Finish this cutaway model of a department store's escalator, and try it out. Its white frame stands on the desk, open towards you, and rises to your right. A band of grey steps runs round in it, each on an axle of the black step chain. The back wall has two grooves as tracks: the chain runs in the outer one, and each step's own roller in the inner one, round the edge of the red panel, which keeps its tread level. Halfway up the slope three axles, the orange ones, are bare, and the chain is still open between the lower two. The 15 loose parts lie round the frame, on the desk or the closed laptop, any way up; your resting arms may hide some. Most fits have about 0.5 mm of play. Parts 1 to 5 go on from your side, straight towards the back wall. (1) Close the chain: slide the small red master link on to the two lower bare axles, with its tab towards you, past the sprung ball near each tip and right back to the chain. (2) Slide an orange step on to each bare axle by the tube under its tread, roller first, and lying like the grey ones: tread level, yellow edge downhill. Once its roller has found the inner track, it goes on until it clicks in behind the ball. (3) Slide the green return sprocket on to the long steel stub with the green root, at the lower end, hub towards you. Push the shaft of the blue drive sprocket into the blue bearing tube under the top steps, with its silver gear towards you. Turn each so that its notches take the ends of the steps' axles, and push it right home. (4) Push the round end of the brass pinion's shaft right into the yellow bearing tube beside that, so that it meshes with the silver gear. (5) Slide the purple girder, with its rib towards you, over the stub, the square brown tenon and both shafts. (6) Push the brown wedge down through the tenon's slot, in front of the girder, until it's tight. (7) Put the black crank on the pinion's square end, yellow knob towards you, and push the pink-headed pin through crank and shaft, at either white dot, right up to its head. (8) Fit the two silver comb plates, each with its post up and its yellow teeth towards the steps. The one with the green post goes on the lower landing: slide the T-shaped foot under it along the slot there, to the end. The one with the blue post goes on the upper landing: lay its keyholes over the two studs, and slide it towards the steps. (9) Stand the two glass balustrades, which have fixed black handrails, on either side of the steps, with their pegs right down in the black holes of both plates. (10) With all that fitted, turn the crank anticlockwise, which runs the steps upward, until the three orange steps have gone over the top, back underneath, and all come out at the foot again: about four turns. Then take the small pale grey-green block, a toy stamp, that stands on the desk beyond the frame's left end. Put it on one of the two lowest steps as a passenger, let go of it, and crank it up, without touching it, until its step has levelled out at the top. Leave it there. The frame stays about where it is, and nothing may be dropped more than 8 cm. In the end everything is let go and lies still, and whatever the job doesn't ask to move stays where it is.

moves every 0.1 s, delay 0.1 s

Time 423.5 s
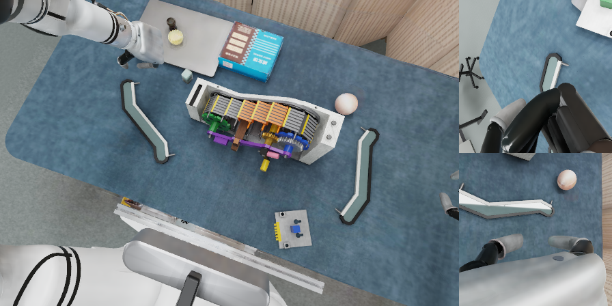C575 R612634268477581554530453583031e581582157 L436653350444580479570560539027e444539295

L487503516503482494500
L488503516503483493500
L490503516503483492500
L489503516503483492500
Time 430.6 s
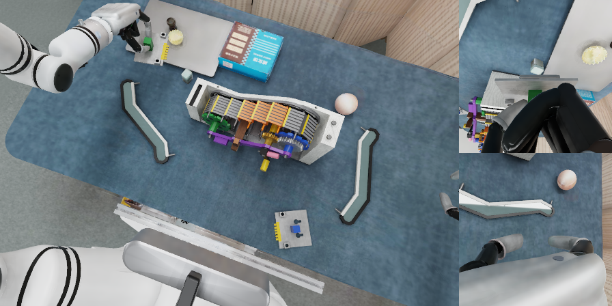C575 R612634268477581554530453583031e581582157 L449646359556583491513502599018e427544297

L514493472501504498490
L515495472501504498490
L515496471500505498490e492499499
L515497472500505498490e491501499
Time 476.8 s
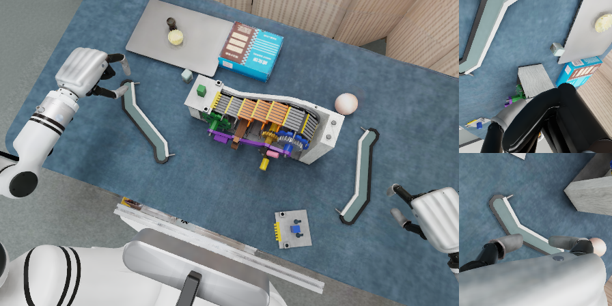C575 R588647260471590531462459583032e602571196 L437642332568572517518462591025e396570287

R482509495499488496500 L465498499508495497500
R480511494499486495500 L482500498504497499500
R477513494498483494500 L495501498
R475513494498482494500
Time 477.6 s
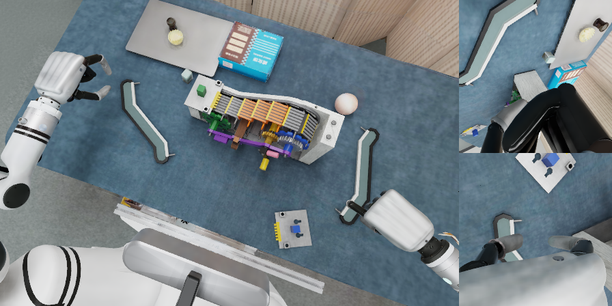C575 R571656255477596515422473557032e602571207 L428642331568569525513455588025e391574282

R481510495498486496500
R485509495499489496500
R490505496499494498500
R492504497499495498500
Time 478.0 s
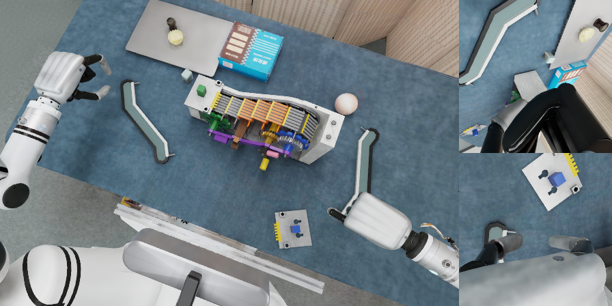C575 R565659253480597510414477545032e602571212 L428641332568569525513455588025e391574282

R492505498500494498500
R492505498500494498500
R492505497499494498500
R492504497499494498500
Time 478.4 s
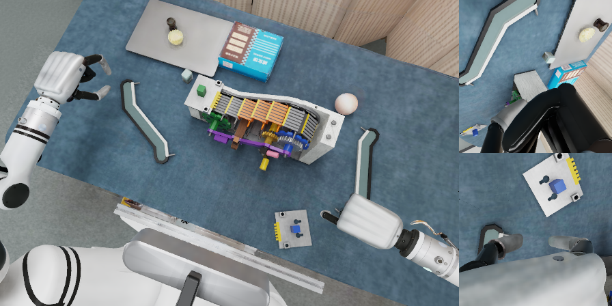C575 R563661252482598509410480538032e601570215 L428641332568569525513455588025e390574282

R493503497499495498500
R493503497499496498500
R496502498
hold
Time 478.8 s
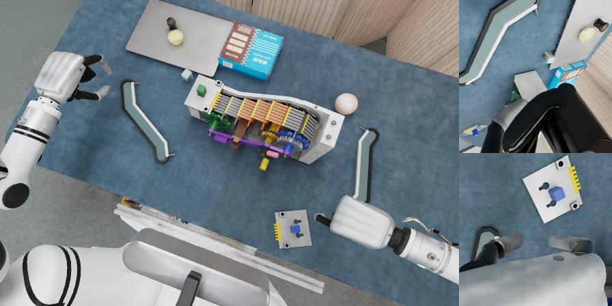C575 R560662251484599507407483533032e601569217 L428641332568569525513455588025e390574282

hold
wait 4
R491505497500492498500
R481510495499485495500
R475513494498482494500
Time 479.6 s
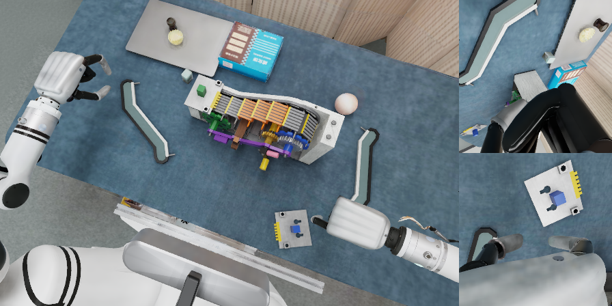C575 R557664250488599505404487523032e600569221 L428641332568569525513455588025e390574282

R475513493498482493500
R476514493498482493500
R476515493498482494500
R482520495499487495500
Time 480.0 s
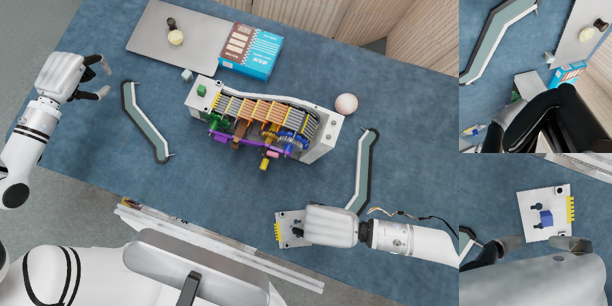C575 R548670247497600501400497498032e596568230 L428641332568569525513455588025e390574282

R489521497499492497500
R494518497499495498500
R497514499
R498512500
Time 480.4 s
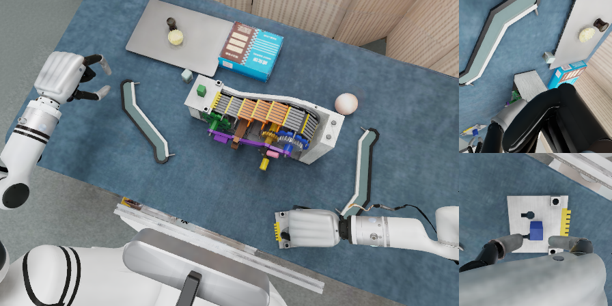C575 R545677246500600500401500489032e593572235 L428641332568569525513455588025e390574282

R499511500
R499507499
R499506499
R499507499
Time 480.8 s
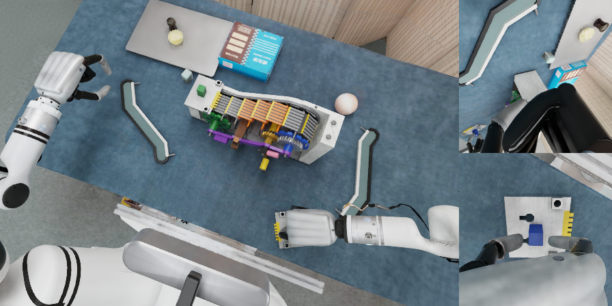C575 R545680246500600500401500489032e592575235 L428641332568569525513455588025e390574282

R499508499
R500506499500501501492
R500504499500501501492
R499502499499500500491
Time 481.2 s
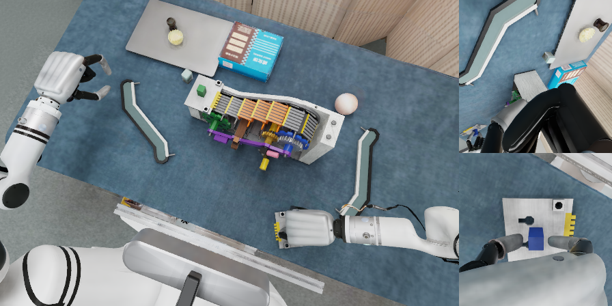C575 R545682246500600500401500490028e592578234 L428641332568569525513455588025e390574282

R499502500499500500493
R499501500500500500480
R499501500500500500483
R499500499500500501488
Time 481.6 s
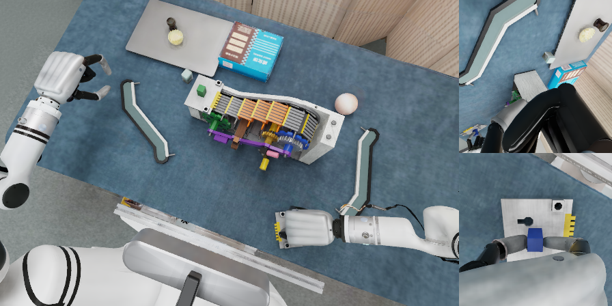C575 R544683246500600500401500489017e591578234 L428641332568569525513455588025e390574282

R500500500500500500488
R500500500500500500488
hold
hold
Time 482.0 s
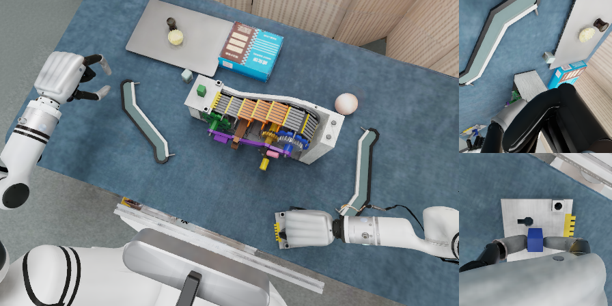C575 R544683246500600500401500489017e592578234 L428641332568569525513455588025e390574282

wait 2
R500490500
R500481500
R500467502
R501458503
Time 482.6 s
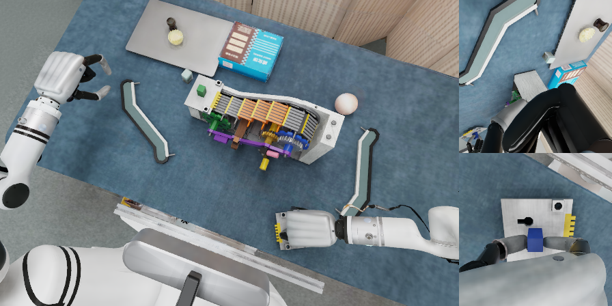C575 R544676245500600499401500489017e592570235 L428641332568569525513455588025e390574282

R502450506
R503446507
R503445511500502500490
R503446512500503500490
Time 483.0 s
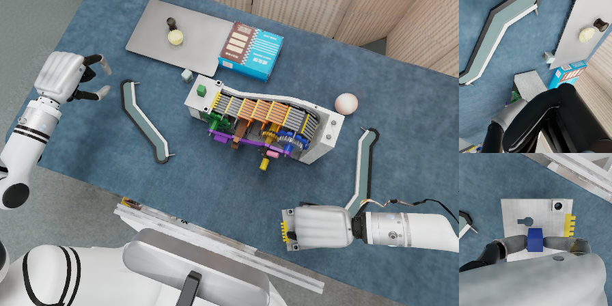C575 R545654248500600499400500490017e592551234 L428641332568569525513455588025e390574282

R506451523501505499490
R507455532501508499490
R508468536502509499490
R506479534502509500490
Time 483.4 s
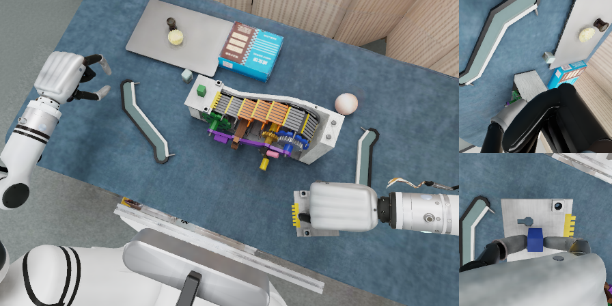C575 R547637259501600499400501501017e589537232 L428641332568569525513455588025e390574282

R507484534501509499490
R504490521501505500490
R504493523501506500490
R506494529500509500490
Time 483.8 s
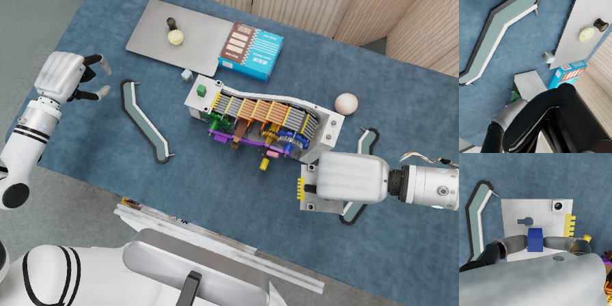C575 R549633269501600498401501511017e587535232 L428641332568569525513455588025e390574282

R507492537501510500490
R504495522501506500490
R504496523501506500490
R505495529500508500490
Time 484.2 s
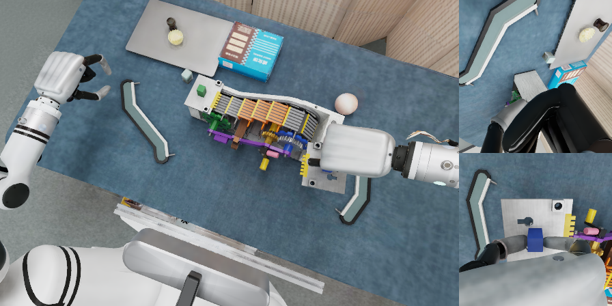C575 R551631280501600498403501523017e586535234 L428641332568569525513455588025e390574282

R507492537502510500490
R503495522501506500490
R503495520501505501490
R503494522501505501490
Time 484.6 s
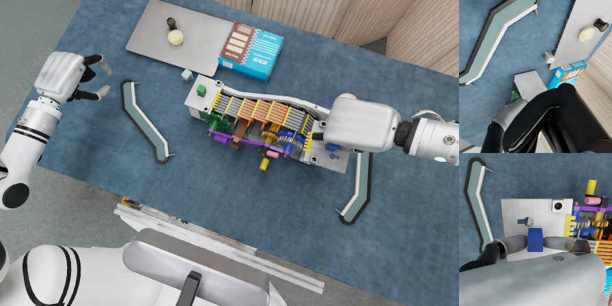C575 R553629290501600499406501533017e585535236 L428641332568569525513455588025e390574282

R504493524501506500490
R502494518501504500490
R501496511
R501500509500501501490
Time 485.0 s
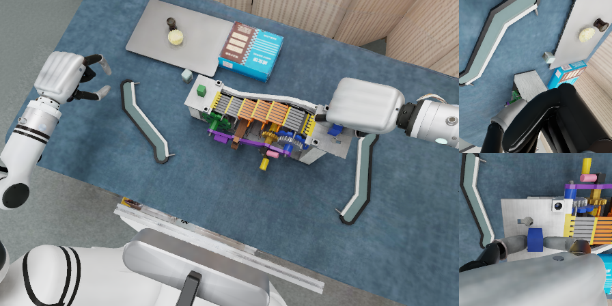C575 R554627298501600500408501538017e584536237 L428641332568569525513455588025e390574282

R501501510
R501501510
R499503505
R498505502
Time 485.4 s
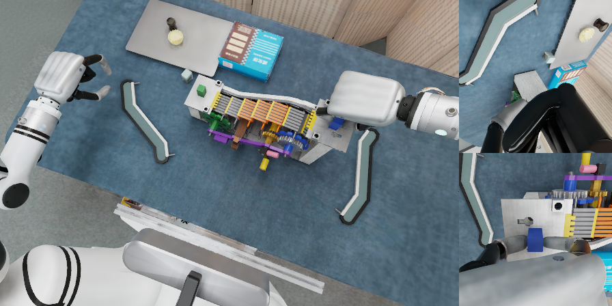C575 R555628301500600500408500539017e584539239 L428641332568569525513455588025e390574282

R499507501
R500507501
R500505501
hold
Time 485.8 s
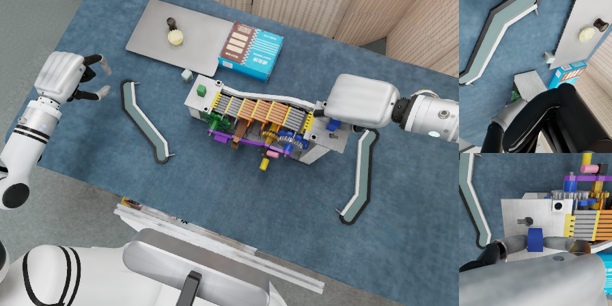C575 R554631300500600499408500539017e585540240 L428641332568569525513455588025e390574282

hold
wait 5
R500501501
R500503502500501500490
R500504501
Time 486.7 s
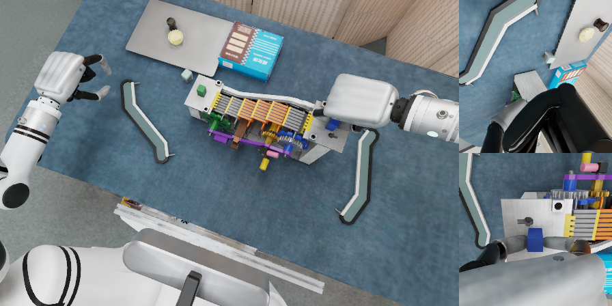C575 R554631301500600500408500539017e585541240 L428641332568569525513455588025e390574282

R500505500
R499504499
R500503500
R500502500
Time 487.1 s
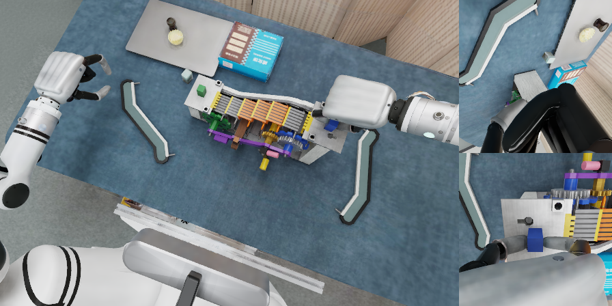C575 R554633301500600500408500540017e585542240 L428641332568569525513455588025e390574282

R500503500
R499503500
R499503500
R500503500
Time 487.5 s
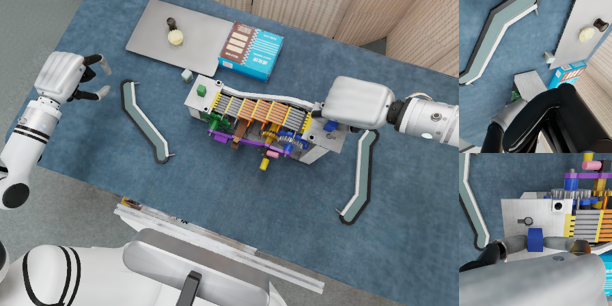C575 R554634301500600500408500540017e585543241 L428641332568569525513455588025e390574282

R500503500
R500503500
R500503500
R500502500
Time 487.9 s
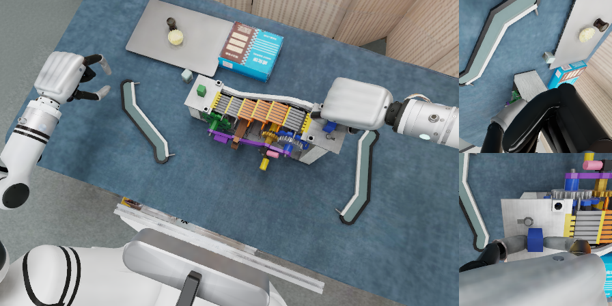C575 R554635301500600500408500540017e585543241 L428641332568569525513455588025e390574282

R500502500
hold
hold
R500500500
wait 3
R500500499
R499500498
R498500499
R497500500
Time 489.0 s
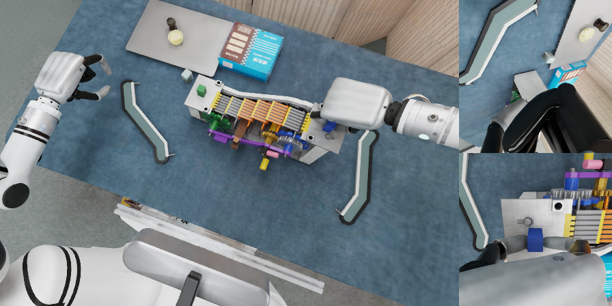C575 R554635301500600500408500540017e585544241 L428641332568569525513455588025e390574282

R497500500
R497500500
R496500500
R496500501
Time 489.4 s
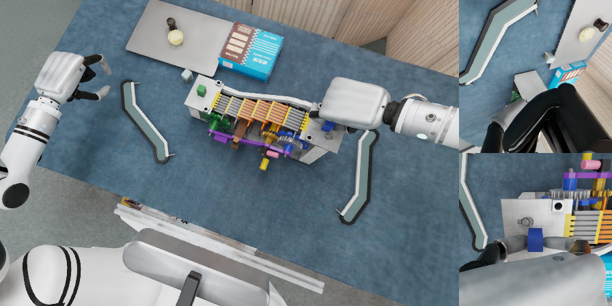C575 R554635302500600500408500540017e585543241 L428641332568569525513455588025e390574282

R500500500
hold
hold
hold
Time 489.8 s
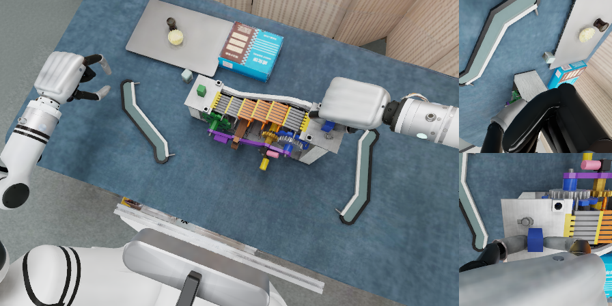C575 R554635302500600500408500539017e585543241 L428641332568569525513455588025e390574282

hold
R498500500
R497500500
R497500500
R498500500
R498500500
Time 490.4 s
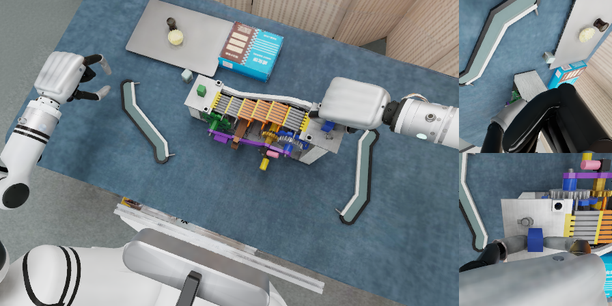C575 R554635301500600500408500540017e585543241 L428641332568569525513455588026e390574282

R498500500
R498500500
R498500500
R498500500
R498500500
R499499500
R500498499
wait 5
R498499501
R497499501
R497499502
R496499502
R495499502
R495499502
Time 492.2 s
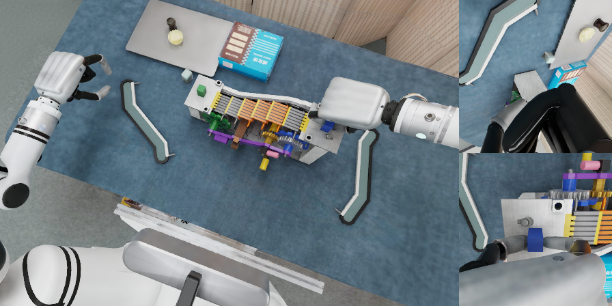C575 R553635302500600500408501540017e585543241 L428641332568569525513455588026e390574282

R495499502
R494499502
R495499502
R496499502
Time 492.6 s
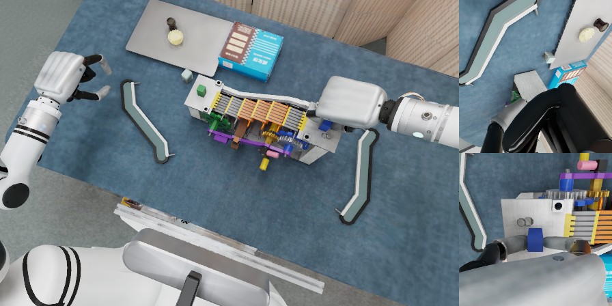C575 R552635302501600500408501540017e584543241 L428641332568569525513455588026e390574282

R497499501
R497499501
R497499501
R497499501
R497499501
R498499501
R498499501
hold
R498499501500500500519
R498499501500500500519
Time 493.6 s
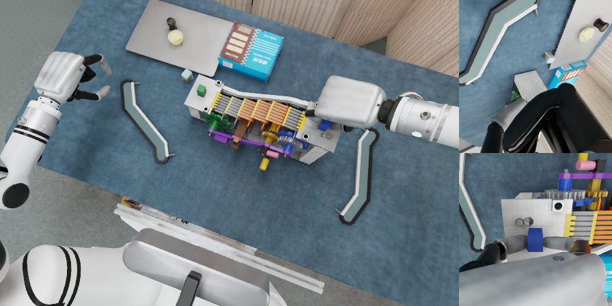C575 R552635302501600500408501540017e584542242 L428641332568569525513455588026e390574282

R498499500500500500511
R500501500499500500505
R500501499
hold
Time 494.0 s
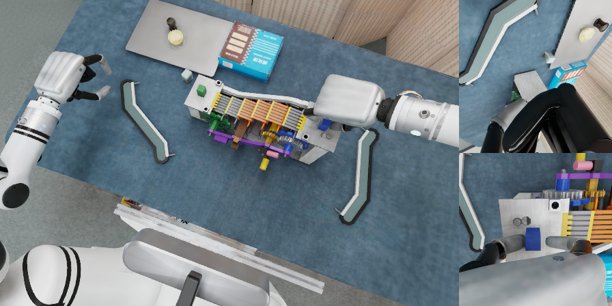C575 R551634303500600499408500540025e584542242 L428641332568569525513455588026e390574282

hold
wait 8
R501491499
R501481500
R506476499503499496500
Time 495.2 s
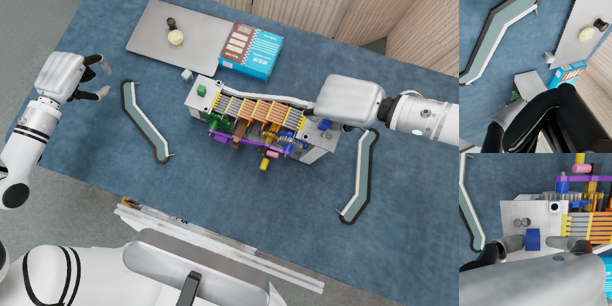C575 R551631302500600498408501540025e583539240 L428641332568569525513455588026e390574282

R511477496505498492500
R520490492506497487529
R524501491507496483529
R525507488507495482515
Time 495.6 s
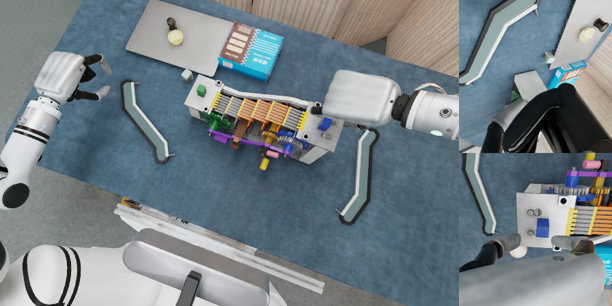C575 R556626299515598509407511535050e582531235 L428641332568569525513455588026e390574282

R525507489507495483505
R526508489506495483500
R526509488505494483500
R528511487504494481500
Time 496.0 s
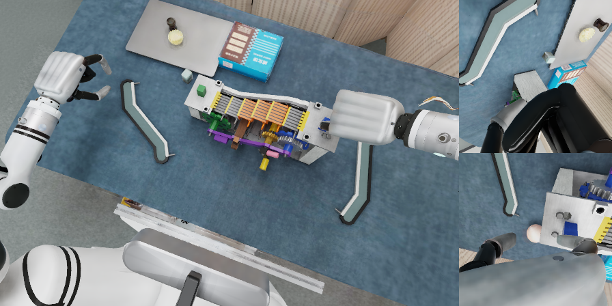C575 R564629296536591523408529527051e582526230 L428641332568569525513455588026e390574282

R526511487505494482500
R523508489505493483500
R522509489504493483500
R520508491504492483500
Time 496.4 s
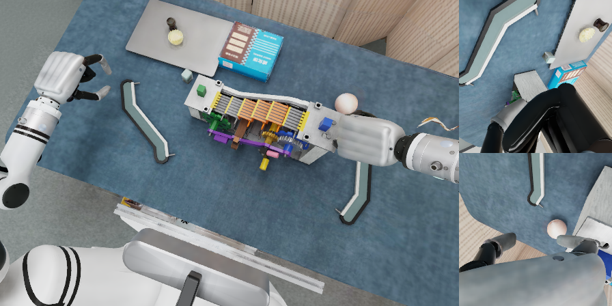C575 R572632292553577536415550520052e582524227 L428641332568569525513455588026e390574282

R520509490503493483500
R519509491502492483500
R518509490502492484500
R517508491502491484500
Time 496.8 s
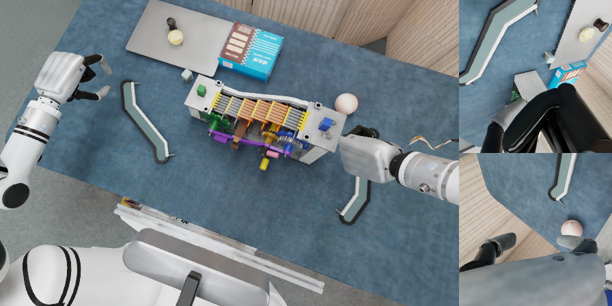C575 R578636288564561548427567512052e584524224 L428641332568569525513455588026e390574282

R517509491501492484500
R516508492501491483500
R515509491500490484500
R514509491499490484500
